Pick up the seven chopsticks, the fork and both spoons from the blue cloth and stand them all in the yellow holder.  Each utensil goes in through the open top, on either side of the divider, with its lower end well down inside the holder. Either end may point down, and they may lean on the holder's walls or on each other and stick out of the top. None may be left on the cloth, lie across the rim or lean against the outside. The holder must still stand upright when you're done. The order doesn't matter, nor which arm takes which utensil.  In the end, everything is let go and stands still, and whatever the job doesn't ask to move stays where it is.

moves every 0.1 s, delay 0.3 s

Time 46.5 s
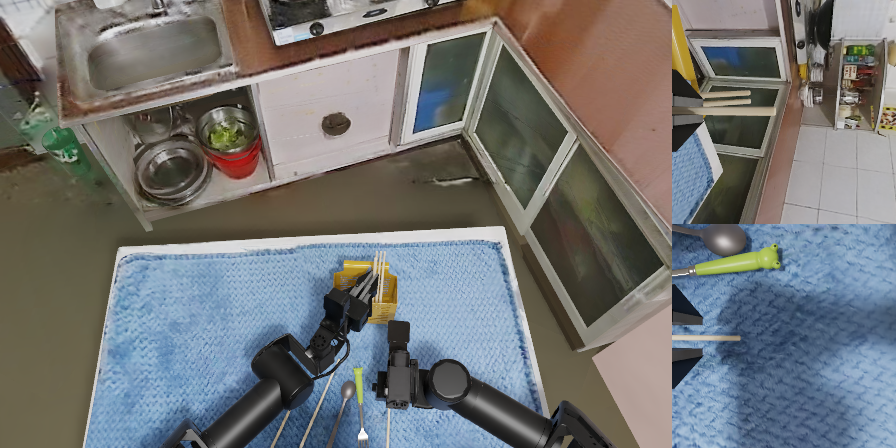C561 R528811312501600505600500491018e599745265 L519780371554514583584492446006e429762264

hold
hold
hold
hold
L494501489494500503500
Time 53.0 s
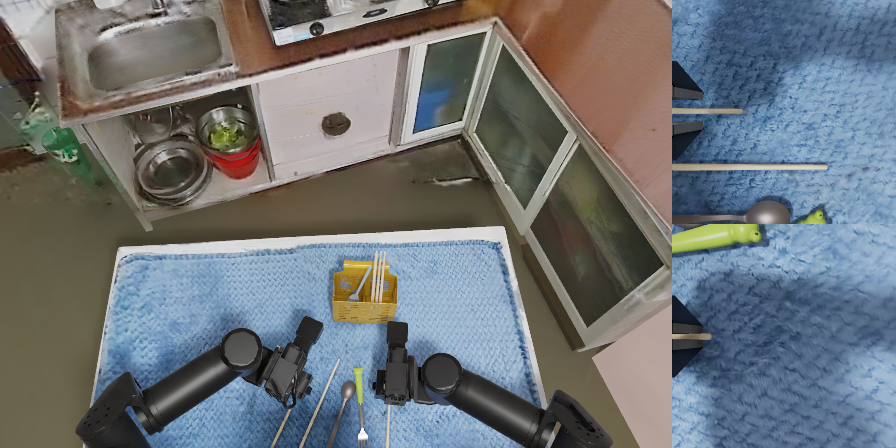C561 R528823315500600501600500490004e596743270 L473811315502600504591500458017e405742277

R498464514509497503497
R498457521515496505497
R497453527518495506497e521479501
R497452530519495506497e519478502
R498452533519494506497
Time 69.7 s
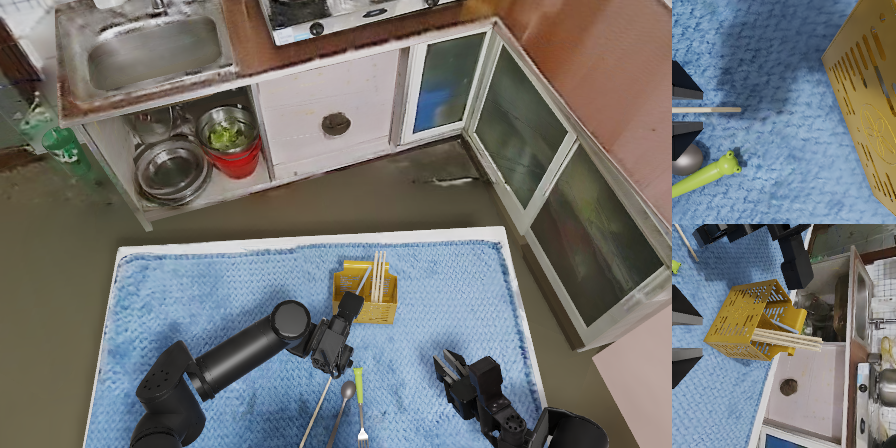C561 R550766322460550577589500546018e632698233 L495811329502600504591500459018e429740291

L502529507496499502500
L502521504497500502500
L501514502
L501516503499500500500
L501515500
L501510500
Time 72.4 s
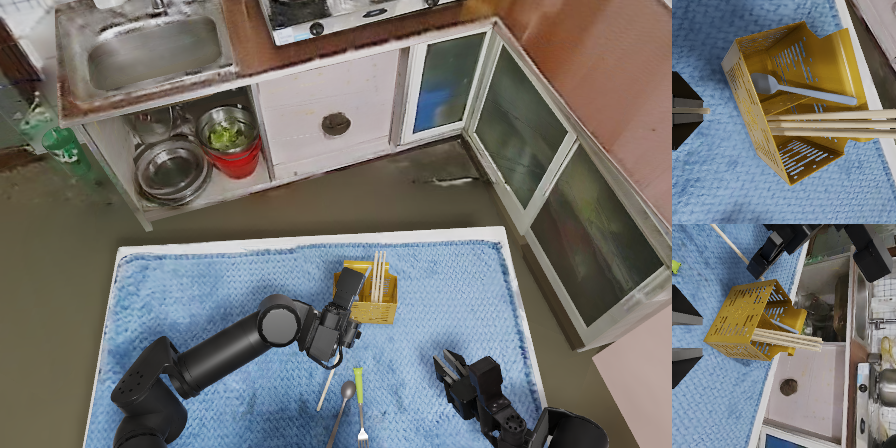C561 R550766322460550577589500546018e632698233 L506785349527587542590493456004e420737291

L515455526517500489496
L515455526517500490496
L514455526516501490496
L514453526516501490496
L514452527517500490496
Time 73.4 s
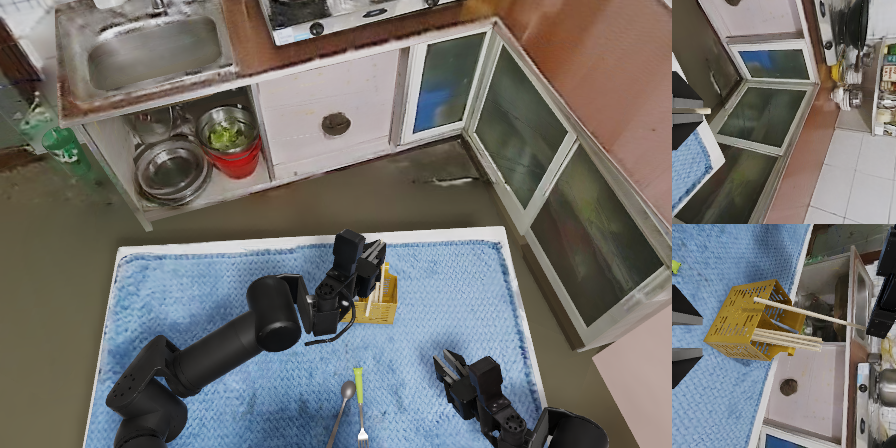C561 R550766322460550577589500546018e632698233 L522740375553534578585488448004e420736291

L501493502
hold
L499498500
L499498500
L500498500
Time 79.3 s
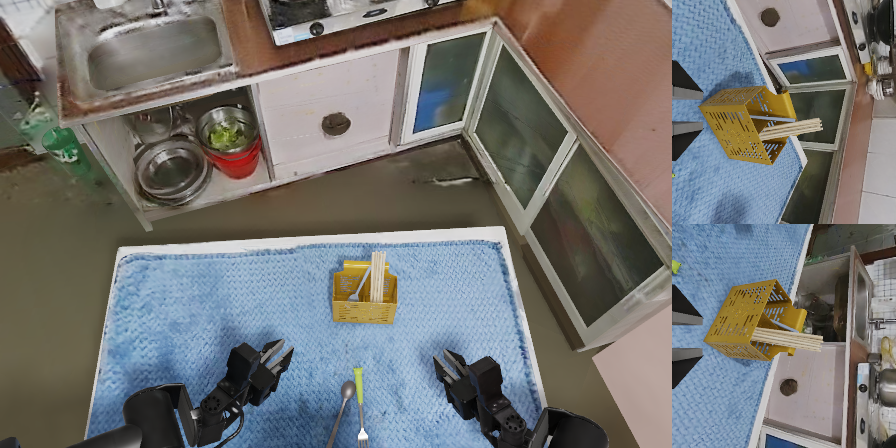C561 R550766322460550577589500546018e632698233 L471767326552549570580500440018e372712246

L497502496
L499500498
hold
hold
hold
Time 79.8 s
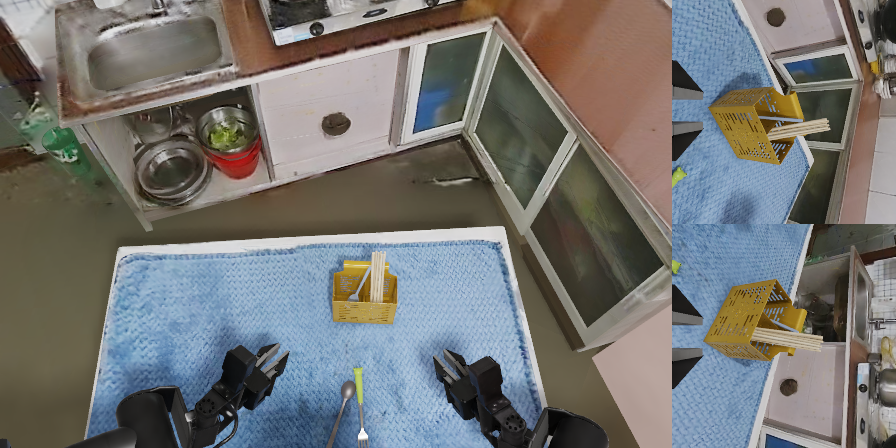C561 R550766322460550577589500546018e632698233 L469767324552550569580500440018e372710245

hold
L504508493496498502506
L509517487491497505506
L517520481487497506500
L518520481487496506500
L514511488492498503500
L514513487491498503500
L514521483488496506500
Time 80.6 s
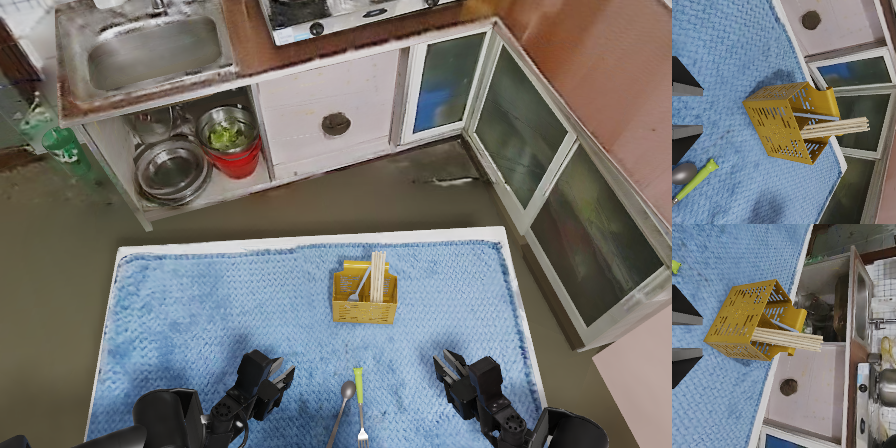C561 R550766322460550577589500546018e632698233 L473776317542567562583499445023e375718248

L514514487491498503500
L513515487491498504500
L512522483488496507500
L514516486491498503500
L513516487490498504500
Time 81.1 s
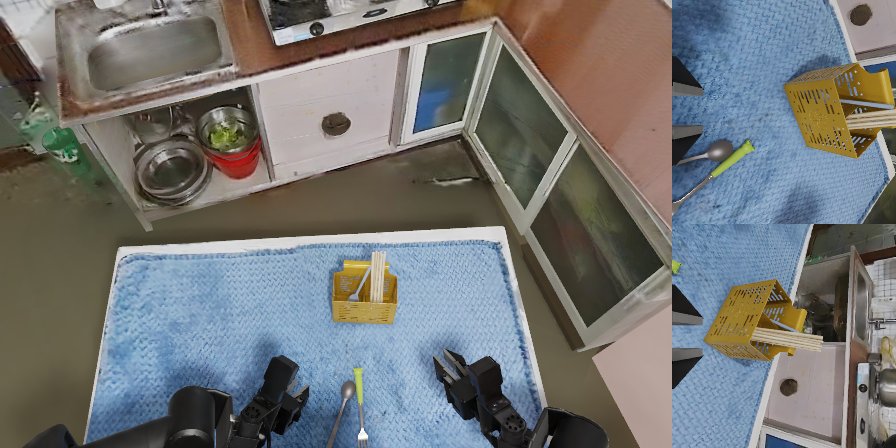C561 R550766322460550577589500546018e632698233 L477784309532580551587498450023e383731254

L513522483487496507500
L514516487491498503500
L512517486490498504500
L513522482487496507500
L514517486491498504500
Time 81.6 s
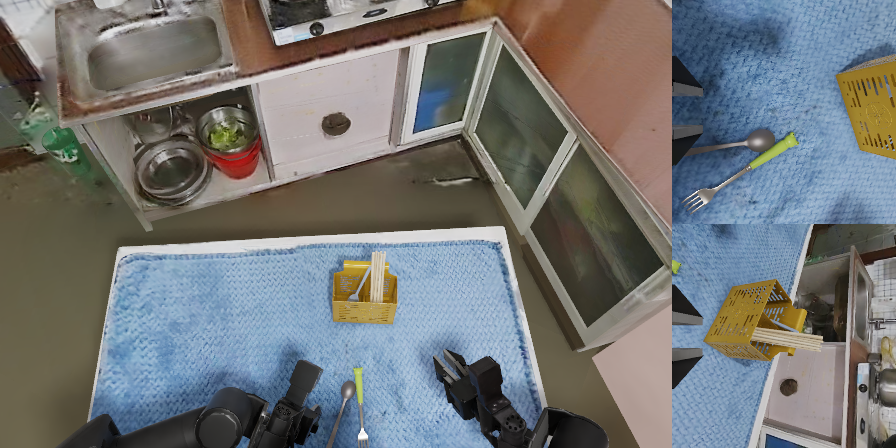C561 R550766322460550577589500546018e632698233 L484793301522591537589497455023e393743260

L511516487491498503500
L509517487490497505500
L511517487491497504500e514502516
L507511492494498502500e505494517
L504509495496499503500
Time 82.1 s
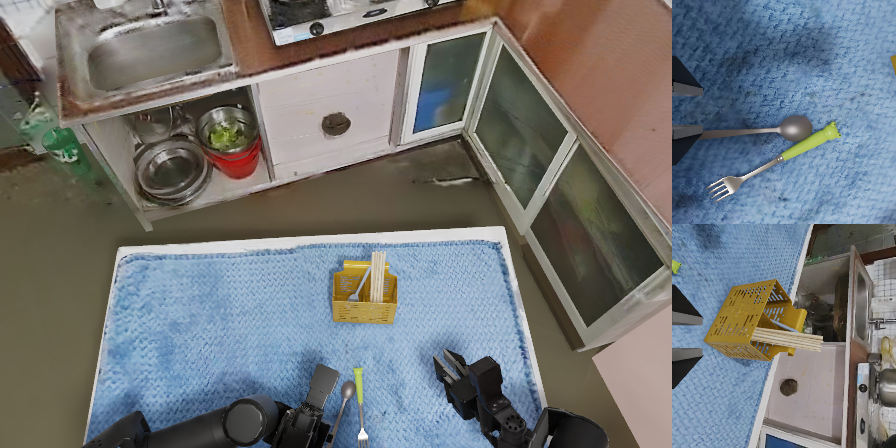C561 R550766322460550577589500546018e632698233 L488802293510597520592498461023e402749264

L504509495496499503500
L506509493495499502500
L504507495496499502500e503492515
L503506497497499502500e501489518
L501505499498500502500
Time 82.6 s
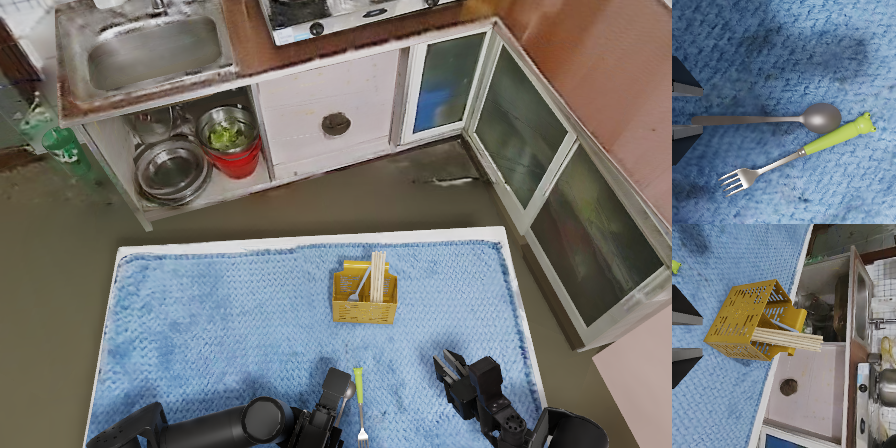C561 R550766322460550577589500546018e632698233 L491808289505599511593499464023e406749269

L501505498498499502500
L503505497498499501500
L503505496498499501500e502490514
L502504497e500490514
hold
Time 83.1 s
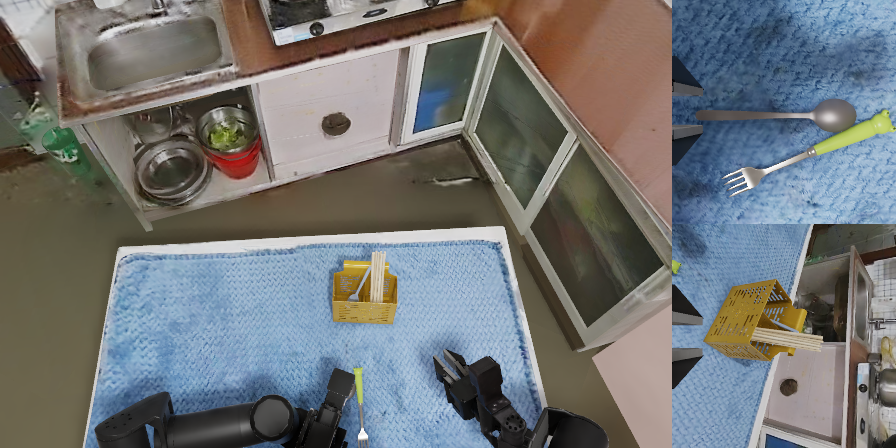C561 R550766322460550577589500546018e632698233 L492810288502600507594500465023e408747273

hold
hold
hold
L501514504497500501500
L502529507495500501500
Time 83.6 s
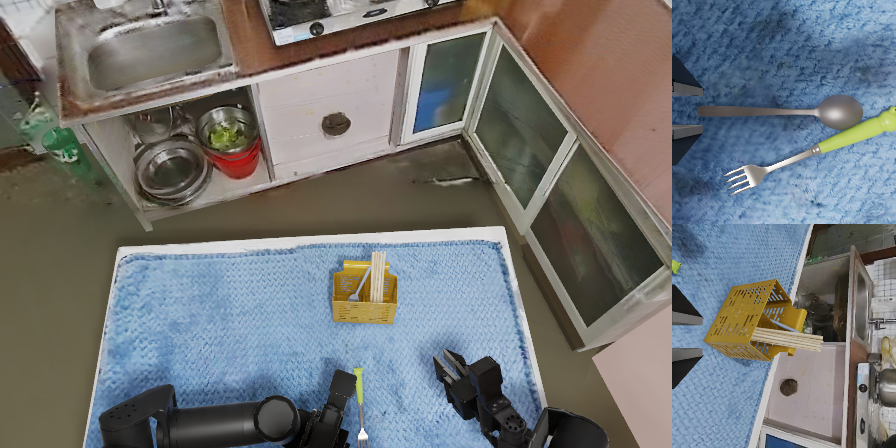C561 R550766322460550577589500546018e632698233 L492811287502600505594500466023e409746276

L501521505497500501500
L500515503e506495510
L502516502499501501500e507494512
L500515503
L501510501
L500505500
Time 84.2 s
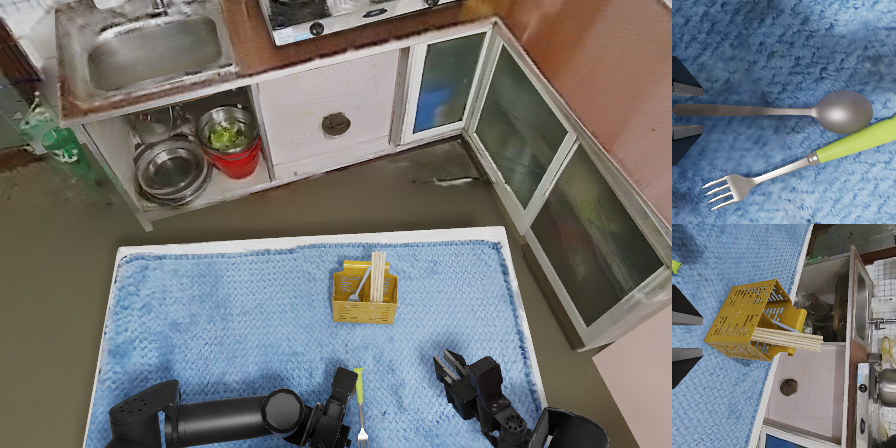C561 R550766322460550577589500546018e632698233 L493821289500600500594500466023e412746278

L500503499
L501501498500500500477e500495506
L501501498500500500477e500495506
L498502499500501501486
L498502499499501500490
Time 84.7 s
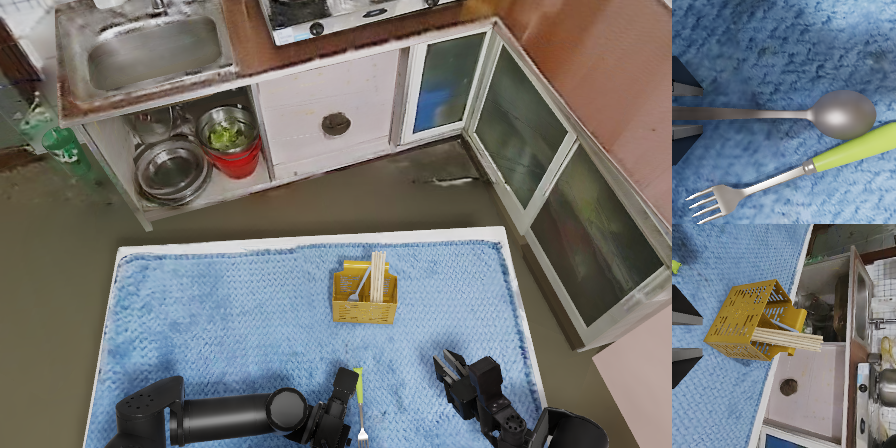C561 R550766322460550577589500546018e632698233 L494824289500600500594500466014e414745280

L499501499500500500490
L499501499500500500490
L498495496
L497489493
L496488485
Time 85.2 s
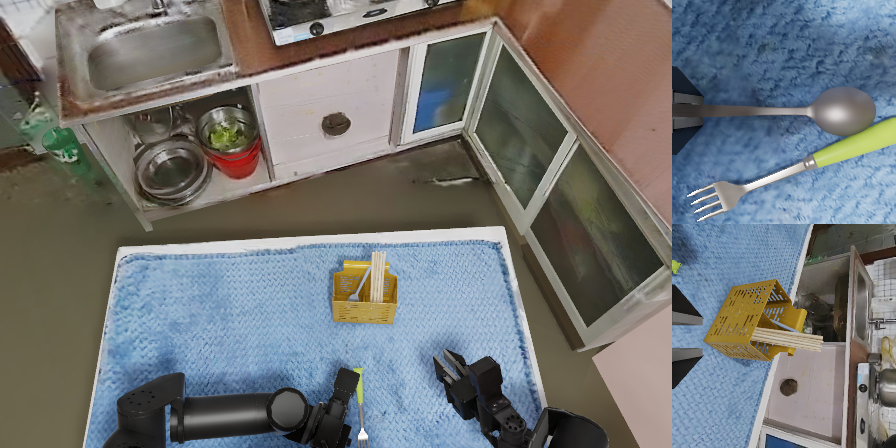C561 R550766322460550577589500546018e632698233 L494824289500600500594500465010e413744281

L495489478
L494497475e490496496
L495503476e493497497
L496507486
L499509492
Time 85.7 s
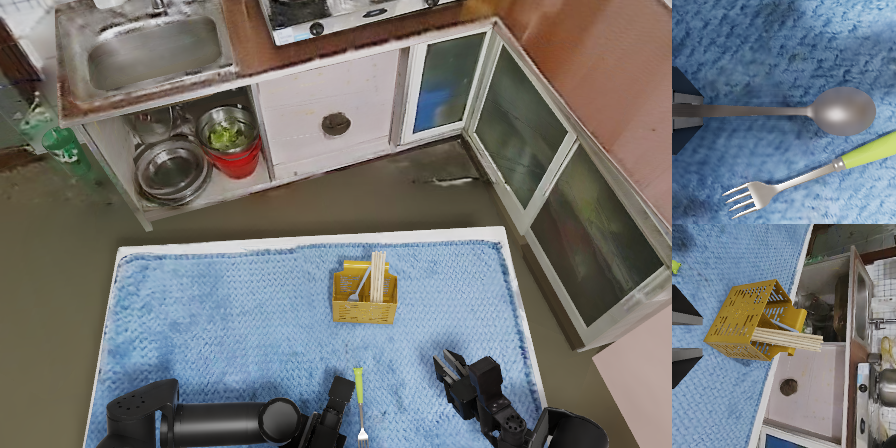C561 R550766322460550577589500546018e632698233 L490820281500600500594500466010e409743279

L501506496500499500514
L501501498500499500514
L502499499500500499511e501497505
L502498499e501496505
L502498500
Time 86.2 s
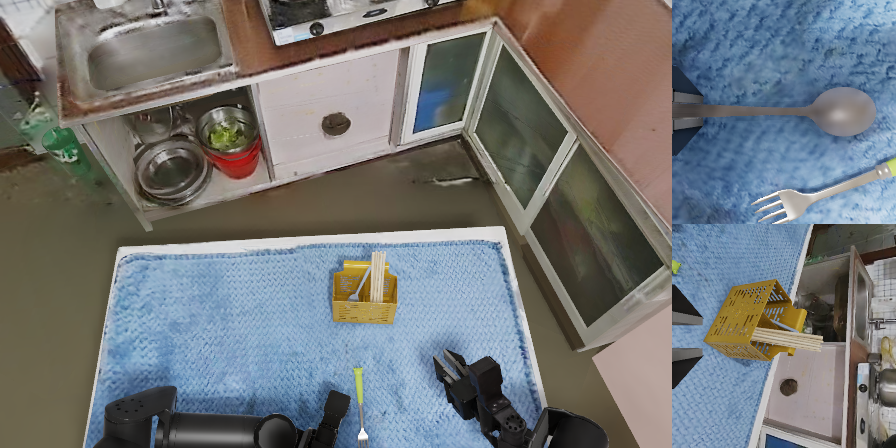C561 R550766322460550577589500546018e632698233 L488824278499600500594501466020e408743278

L502498500
L502499501
L501487501
L501475500
L503479511501500500525
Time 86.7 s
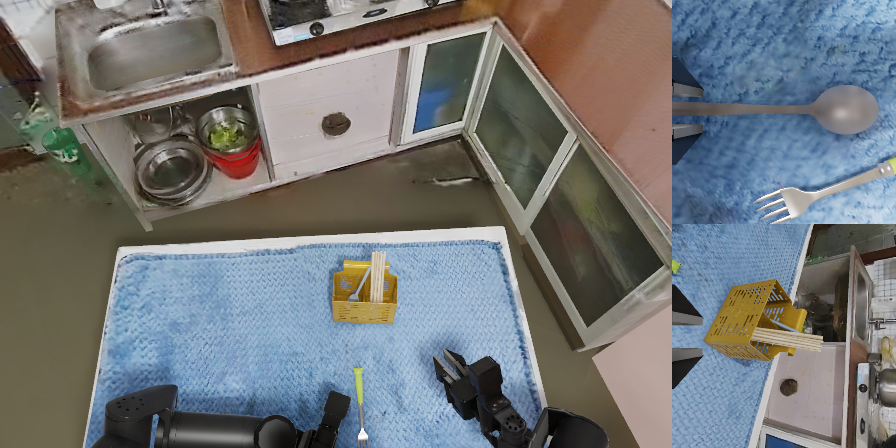C561 R550766322460550577589500546018e632698233 L489823277500600500594500466022e408742279

L506488520501500500525
L509491529502500500517e510487520
L511489535e511484523
L506492526502500499500
L506494523502500499500
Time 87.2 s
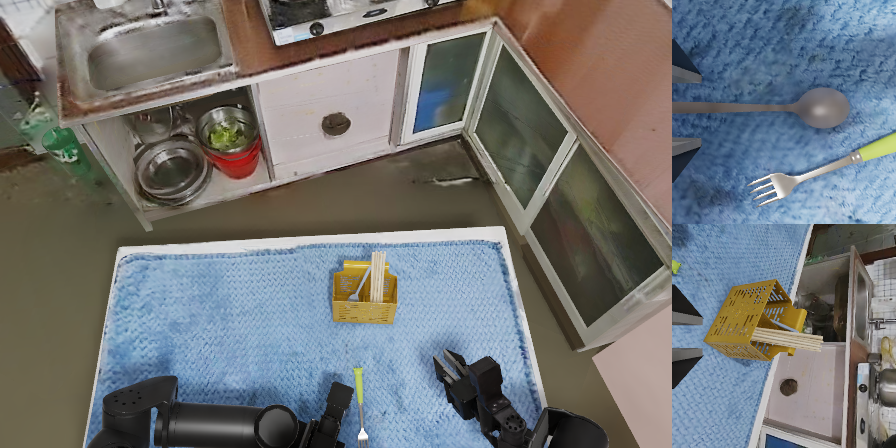C561 R550766322460550577589500546018e632698233 L491815283500600500594500466046e409739282

L506495523
L508493525502500500500e510486516
L506494520e507485515
L504497516502500500500
L503499513
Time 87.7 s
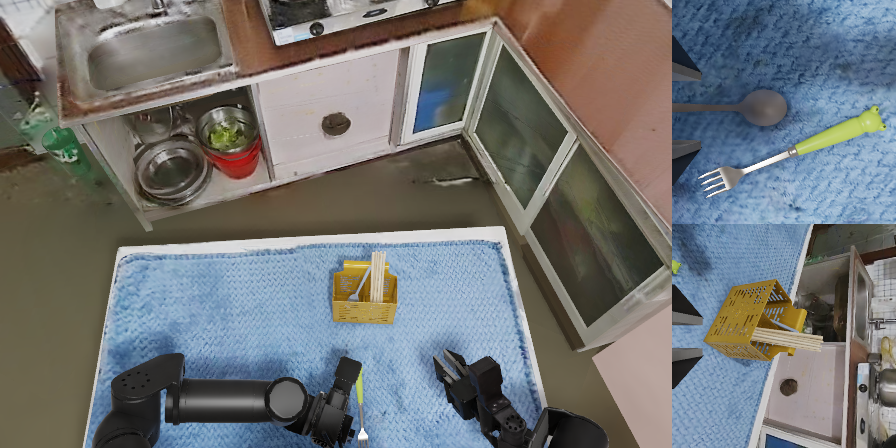C561 R550766322460550577589500546018e632698233 L495812295501600502594500466046e413735289

L502500510
L503500509e504490508
L503500508e504489509
L501500508502501500500
L501500507
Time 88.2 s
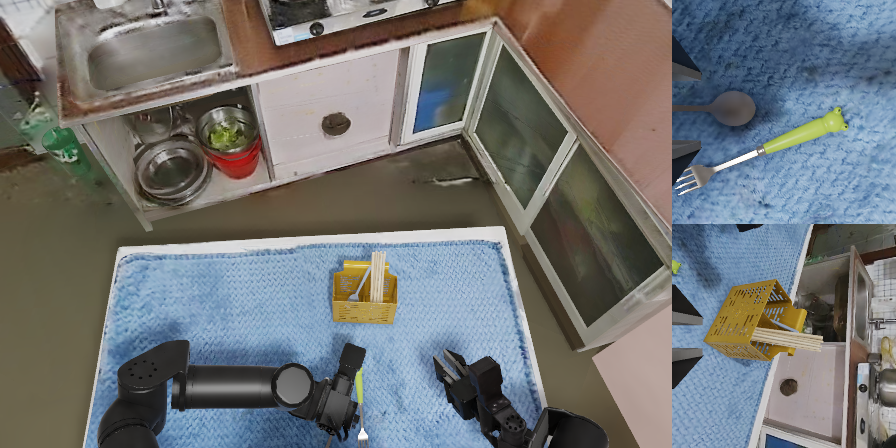C561 R550766322460550577589500546018e632698233 L498811301501600503594500466046e416731293

L501500506
L501500504
L501500502e502493505
Le502494504
hold
